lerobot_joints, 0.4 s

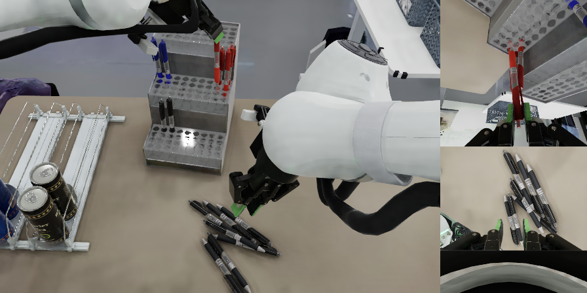R joints 29 -7 8 -137 33 135 -4, 368 -54 124, -11 38 -92, 32 -86 -40, 28. L joints -18 14 -12 -94 -15 141 -144, 655 5 297, 34 -48 -81, 81 58 0, 15. Camera 8 5 719, 65 -2 -76, 0 -100 2
{"right_j1.pos": 28.7, "right_j2.pos": -7.4, "right_j3.pos": 7.9, "right_j4.pos": -137.0, "right_j5.pos": 32.5, "right_j6.pos": 135.1, "right_j7.pos": -4.1, "right_grip.pos": 32, "left_j1.pos": -17.9, "left_j2.pos": 14.5, "left_j3.pos": -12.5, "left_j4.pos": -94.2, "left_j5.pos": -15.4, "left_j6.pos": 141.2, "left_j7.pos": -144.4, "left_grip.pos": 17}

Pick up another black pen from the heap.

{"right_j1.pos": 31.0, "right_j2.pos": 1.1, "right_j3.pos": 13.1, "right_j4.pos": -131.6, "right_j5.pos": 0.5, "right_j6.pos": 128.6, "right_j7.pos": -7.5, "right_grip.pos": 32, "left_j1.pos": -18.1, "left_j2.pos": 14.8, "left_j3.pos": -12.2, "left_j4.pos": -93.6, "left_j5.pos": -14.8, "left_j6.pos": 140.8, "left_j7.pos": -144.8, "left_grip.pos": 0}
